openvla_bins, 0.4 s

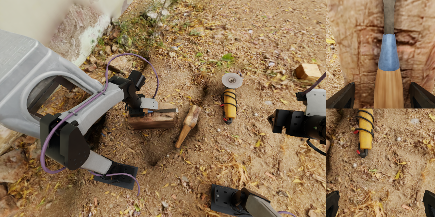R 396 39 422, 17 -6 98, 98 11 -16, 90. L -111 12 694, 17 39 90, 4 91 -40, 57. Camera 781, -8 -42 -90

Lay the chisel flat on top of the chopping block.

128 128 128 128 128 128 255 132 117 101 129 127 125 173
